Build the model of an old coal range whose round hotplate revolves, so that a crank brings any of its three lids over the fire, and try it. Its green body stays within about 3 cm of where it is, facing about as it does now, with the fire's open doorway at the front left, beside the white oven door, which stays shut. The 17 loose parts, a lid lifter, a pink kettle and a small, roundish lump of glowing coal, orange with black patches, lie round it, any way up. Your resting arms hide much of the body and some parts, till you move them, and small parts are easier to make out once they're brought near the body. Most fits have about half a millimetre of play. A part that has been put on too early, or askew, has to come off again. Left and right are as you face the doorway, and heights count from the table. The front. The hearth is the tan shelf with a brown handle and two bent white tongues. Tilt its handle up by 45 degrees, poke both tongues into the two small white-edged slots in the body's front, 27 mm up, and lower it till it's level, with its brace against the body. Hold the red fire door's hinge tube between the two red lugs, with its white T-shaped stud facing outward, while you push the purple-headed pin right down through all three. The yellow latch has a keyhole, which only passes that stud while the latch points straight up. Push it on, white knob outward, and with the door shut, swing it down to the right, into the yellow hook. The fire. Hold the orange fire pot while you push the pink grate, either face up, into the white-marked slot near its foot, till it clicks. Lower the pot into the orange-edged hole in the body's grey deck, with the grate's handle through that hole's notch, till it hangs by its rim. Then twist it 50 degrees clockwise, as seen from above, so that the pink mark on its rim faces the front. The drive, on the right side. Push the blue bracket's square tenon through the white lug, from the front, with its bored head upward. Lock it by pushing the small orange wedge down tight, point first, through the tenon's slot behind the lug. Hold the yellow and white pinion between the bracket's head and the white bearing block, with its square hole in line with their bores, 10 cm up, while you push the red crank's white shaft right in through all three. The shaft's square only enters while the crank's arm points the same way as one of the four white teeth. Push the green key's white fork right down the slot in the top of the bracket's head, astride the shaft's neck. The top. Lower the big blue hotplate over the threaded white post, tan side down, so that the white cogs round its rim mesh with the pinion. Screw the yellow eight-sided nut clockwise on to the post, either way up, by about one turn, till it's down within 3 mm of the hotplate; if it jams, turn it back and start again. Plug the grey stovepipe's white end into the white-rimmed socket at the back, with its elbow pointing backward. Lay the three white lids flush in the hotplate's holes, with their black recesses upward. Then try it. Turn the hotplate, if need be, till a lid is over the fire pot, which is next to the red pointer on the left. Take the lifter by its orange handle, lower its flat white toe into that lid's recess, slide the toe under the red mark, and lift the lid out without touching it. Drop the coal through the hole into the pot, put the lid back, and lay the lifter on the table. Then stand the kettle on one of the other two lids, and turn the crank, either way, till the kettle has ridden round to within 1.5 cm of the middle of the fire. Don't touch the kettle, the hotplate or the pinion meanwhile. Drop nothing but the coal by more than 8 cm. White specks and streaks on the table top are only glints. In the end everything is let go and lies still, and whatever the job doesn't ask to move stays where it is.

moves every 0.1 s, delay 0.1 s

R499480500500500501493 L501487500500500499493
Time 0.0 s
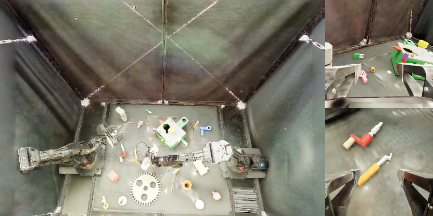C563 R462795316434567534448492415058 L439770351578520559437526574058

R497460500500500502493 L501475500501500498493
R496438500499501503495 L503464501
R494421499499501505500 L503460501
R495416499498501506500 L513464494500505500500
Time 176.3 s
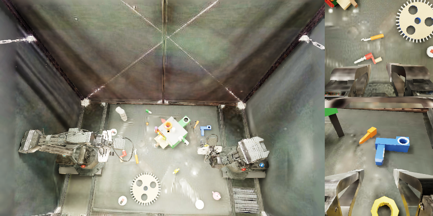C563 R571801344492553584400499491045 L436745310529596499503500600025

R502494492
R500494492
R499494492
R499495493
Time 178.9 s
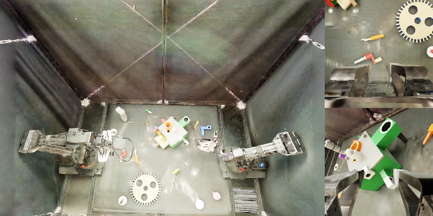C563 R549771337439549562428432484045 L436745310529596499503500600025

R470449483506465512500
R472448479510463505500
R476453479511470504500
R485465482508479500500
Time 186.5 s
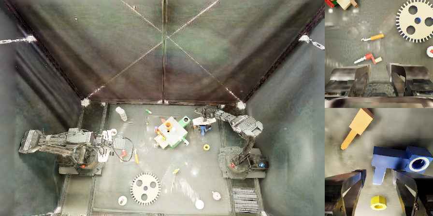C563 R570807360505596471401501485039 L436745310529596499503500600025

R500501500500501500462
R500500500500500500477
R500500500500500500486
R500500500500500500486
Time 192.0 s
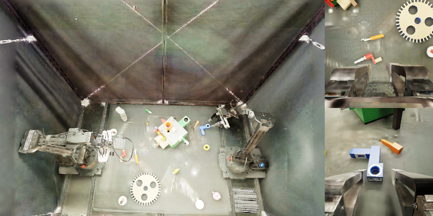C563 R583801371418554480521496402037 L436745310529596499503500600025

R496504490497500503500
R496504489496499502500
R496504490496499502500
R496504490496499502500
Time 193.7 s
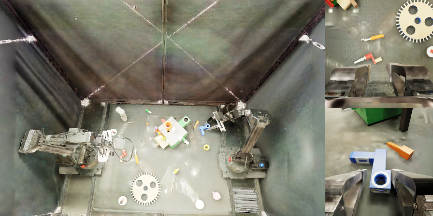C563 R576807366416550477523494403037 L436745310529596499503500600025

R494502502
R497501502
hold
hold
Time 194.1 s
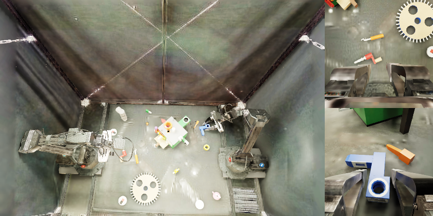C563 R573807367416550478524496403037 L436745310529596499503500600025

hold
R500501501500501500463
R500500501500500500463
R500500500500500500473
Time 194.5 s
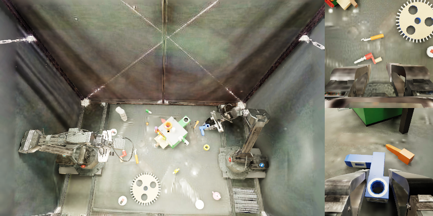C563 R573807367416550478523496403028 L436745310529596499503500600025

R500500500500500500473
R500500500500500500473
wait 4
R500500500500500500514
R500500500500500500507
hold
hold
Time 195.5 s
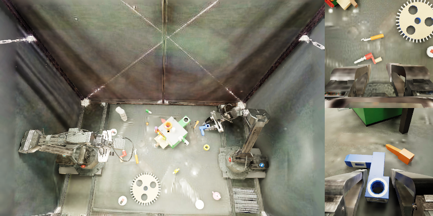C563 R573807367416550478523496403036 L436745310529596499503500600025

hold
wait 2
R504496503501500500500
R507493506502500500500
R516488509
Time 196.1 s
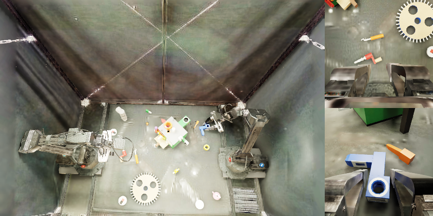C563 R573807366417550477524496403035 L436745310529596499503500600025

R521484512
R522483513502502499500
R516487511
R514489509
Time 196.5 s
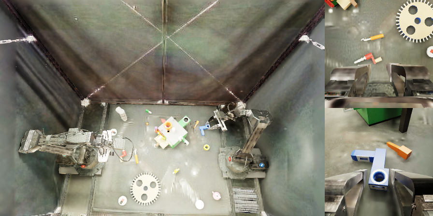C563 R579804368417550477524496403035 L436745310529596499503500600025

R513489508
R512489508
R512490509
R511491508501501500500
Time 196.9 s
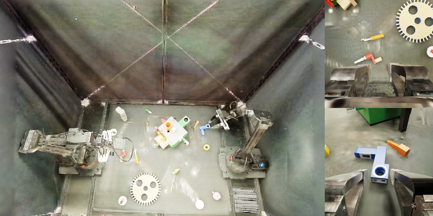C563 R582802368417550477525496403035 L436745310529596499503500600025

R511491508
R511491508
R509492507
R507493507
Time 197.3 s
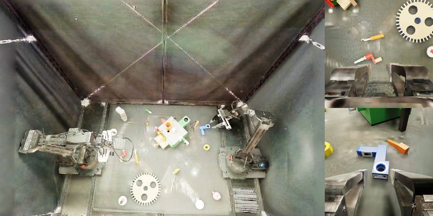C563 R585801368417550476525495403035 L436745310529596499503500600025

R504494507
R503495507
R503495507
R503495507
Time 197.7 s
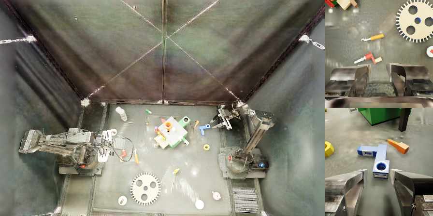C563 R585801369417550476525495403035 L436745310529596499503500600025

R503496506
R501498503
hold
hold
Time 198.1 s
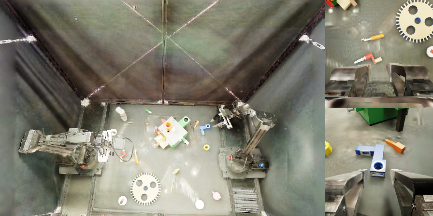C563 R586800370417550478524496403035 L436745310529596499503500600025

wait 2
R495488487494500493500
R490477473487499485500
R484468457485497477500
R480465447485495473500
R481464444491495471500
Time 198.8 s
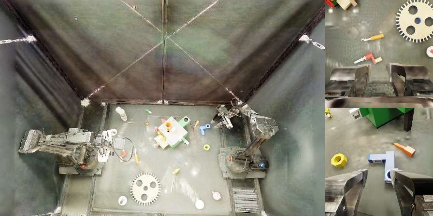C563 R583790362428563471519478404035 L436745310529596499503500600025

R482466446496495470500
R484467449502496473500
R484467453507497476500
R485469457510497480500
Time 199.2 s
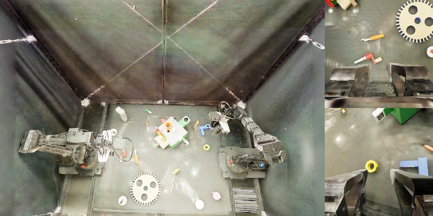C563 R577776345455583468510469406035 L436745310529596499503500600025

R485470460512497484500
R486472465512498489500
R486472468513498492500
R486473469512499495500
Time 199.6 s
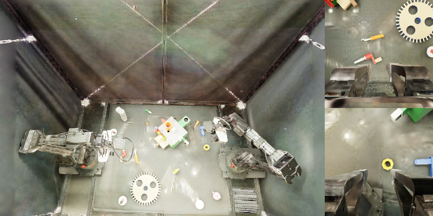C563 R572765331472594480504480402035 L436745310529596499503500600025

R485473470511499497500
R484473470509499499500
R484473471508500500500
R483473471507501502500
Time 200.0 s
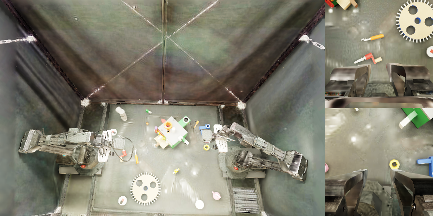C563 R568755319475596492501492400035 L436745310529596499503500600025

R483472470507501504500
R484477472505502503500
R484482475504502502500
R487491487
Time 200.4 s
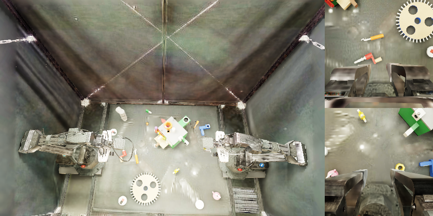C563 R564746308471596500496499400035 L436745310529596499503500600025

R490498495
R492501501
R492502501
R492502501
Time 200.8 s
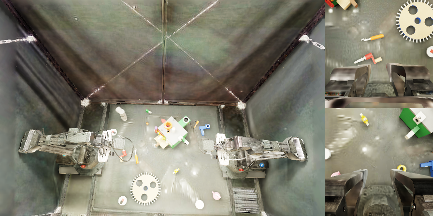C563 R563744306470595501496500400035 L436745310529596499503500600025

R492502501
R494501500
R497500500
R498500500
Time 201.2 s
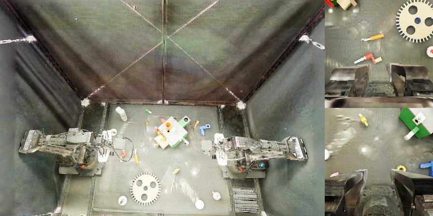C563 R562744306471596502496501400035 L436745310529596499503500600025

hold
hold
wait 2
R504509508499498498500
R509518517498496496500
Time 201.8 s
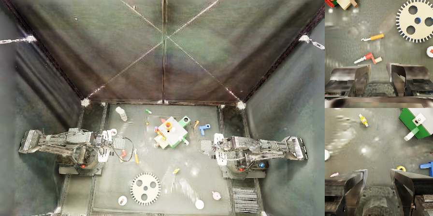C563 R561744306471596502497501400035 L436745310529596499503500600025

R513529527496497494500
R515535531494497493500
R516537531491498494500
R516536530490499496500
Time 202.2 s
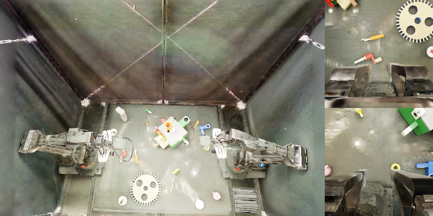C563 R565752316476597496505497400035 L436745310529596499503500600025

R516535529488500498500
R516533528487500500500
R516534528486501503500
R516534528485502506500
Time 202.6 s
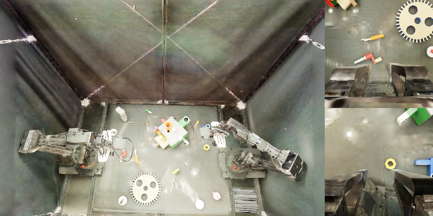C563 R570763327478596484507485401035 L436745310529596499503500600025

R516535529484502510500
R516536529484502513500
R516537533485503518500
R515537536487503522500
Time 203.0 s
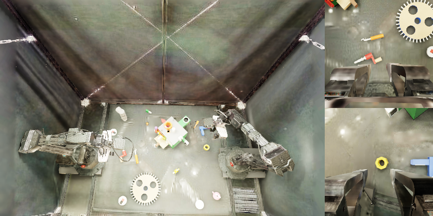C563 R575775340466589469511471405035 L436745310529596499503500600025

R516538539492504526500
R516538541496504530500
R517537545504505532500
R518538546509505532500
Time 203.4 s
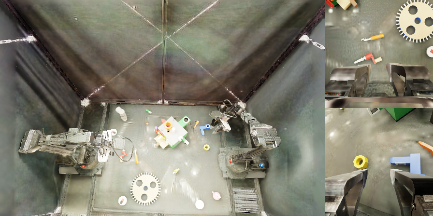C563 R581790355440571463521470407035 L436745310529596499503500600025

R516533541514505528500
R514528536516505524500
R507514521510504514500
R502503508503503506500
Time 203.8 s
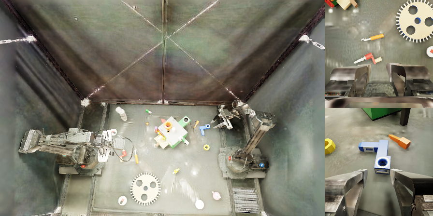C563 R587802369419553476524493403035 L436745310529596499503500600025

R498497500500502503500
R498495498
R499495498
R499495497
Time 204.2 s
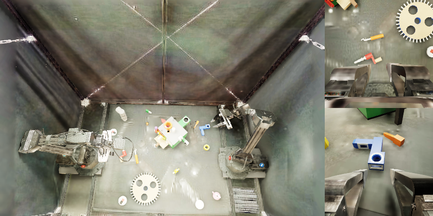C563 R588803371417551479522496403035 L436745310529596499503500600025

R499495497
R499496497
R500497497
R500498498
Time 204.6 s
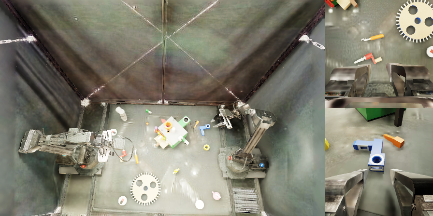C563 R587803371416550479522496403035 L436745310529596499503500600025

hold
hold
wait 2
R494505497499499500500
R487510493
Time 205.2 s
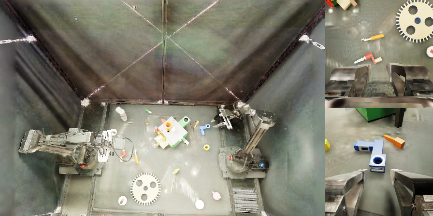C563 R587802370416550479522496403035 L436745310529596499503500600025

R480514492
R476517490498498500500
R480514493
R485510497500499499500
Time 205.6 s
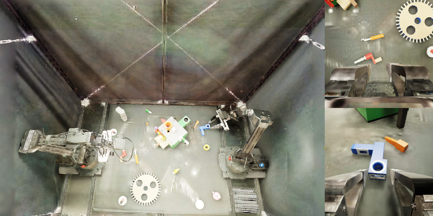C563 R582805369416550479523497403035 L436745310529596499503500600025

R492506499
R496505499
R498504499
R498504498
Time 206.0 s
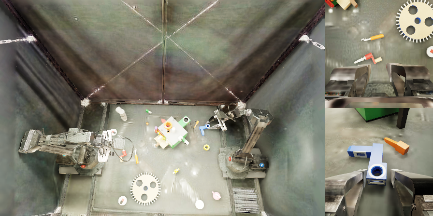C563 R579807369416551479523498403035 L436745310529596499503500600025

R498504498
R498503498
R499503498
R499502498
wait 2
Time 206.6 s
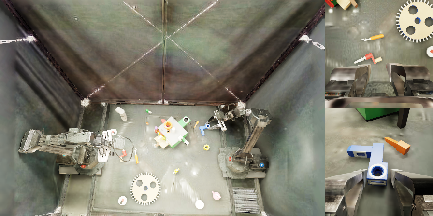C563 R579807368417551479523497403035 L436745310529596499503500600025

R500501499499500501465
R500501500499500500465
R500500500500499500472
R501501500500500500472
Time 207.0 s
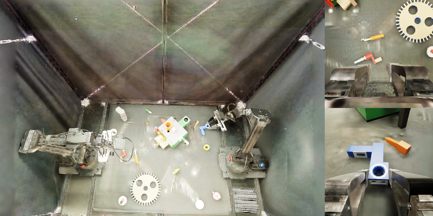C563 R579807368416550478524496403029 L436745310529596499503500600025

R500500500500499500472
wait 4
R501500501500500500514
R501500501500500500506
hold
R500499503
R500499502
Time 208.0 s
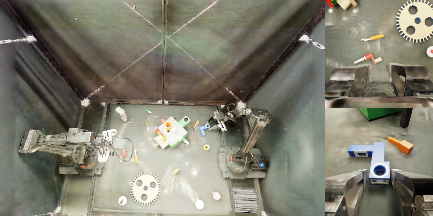C563 R579808368417550477525496403035 L436745310529596499503500600025

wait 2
R503496504501501500500
R507493507502501500500
R516488508
R521485509
R522485509
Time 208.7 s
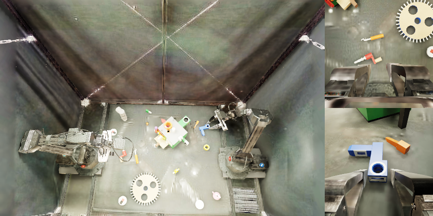C563 R581806369416550477524496403035 L436745310529596499503500600025

R516489506
R514490505
R513491504
R512492504
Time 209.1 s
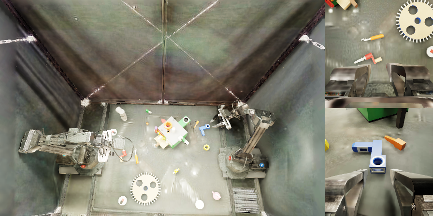C563 R586803370416550477524496403035 L436745310529596499503500600025

R512493504501500499500
R510493504
R510493504
R510493504501501500500
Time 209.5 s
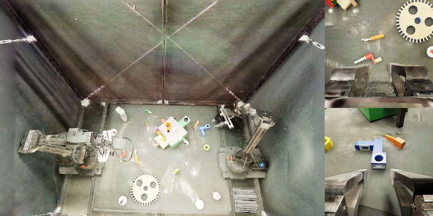C563 R589801371417550476525496403035 L436745310529596499503500600025

R509494504
R506495503
R504496502
R503496503
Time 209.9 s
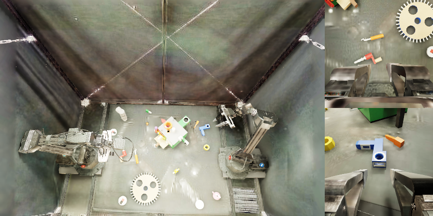C563 R591800371416549477525496403035 L436745310529596499503500600025

R503497503
R503497503
R502497502
R501498501
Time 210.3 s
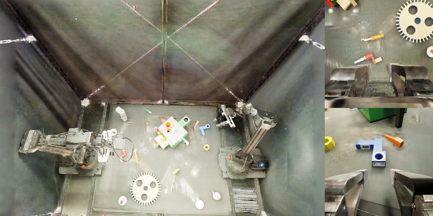C563 R591800371416550477524496403035 L436745310529596499503500600025

hold
hold
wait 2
R495489486493499492500
R488478471486499484500
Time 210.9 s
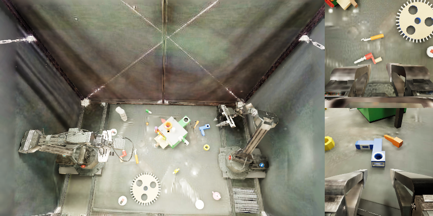C563 R592799372417551477523495403035 L436745310529596499503500600025

R480468456484497476500
R475465447484496471500
R476465445490496469500
R478466446496496469500
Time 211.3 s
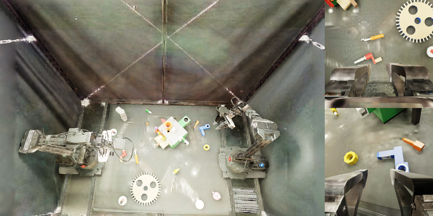C563 R586787359435569467517470406035 L436745310529596499503500600025

R480468449503497472500
R481469451507497475500
R482470456510497481500
R482470461513496485500
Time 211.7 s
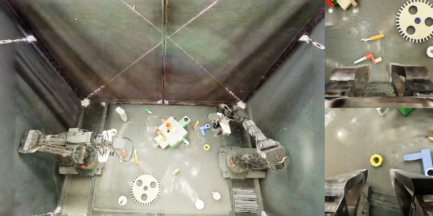C563 R579774342463588470506470405035 L436745310529596499503500600025

R483472464513497489500
R482472467513497492500
R482473468512498496500
R482473469511498498500
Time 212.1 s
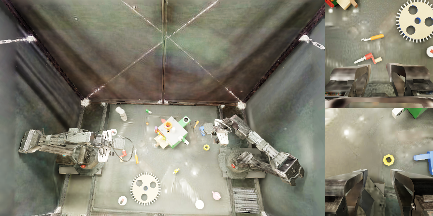C563 R573763328476596484502485401035 L436745310529596499503500600025

R482473470509498500500
R481473470508499501500
R480472469507501503500
R479472468506501504500
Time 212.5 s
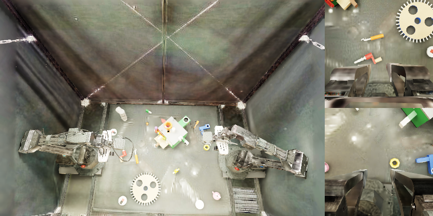C563 R568753317475597496500495400035 L436745310529596499503500600025

R480476470504501504500
R481482474503502503500
R486490485
R490496494
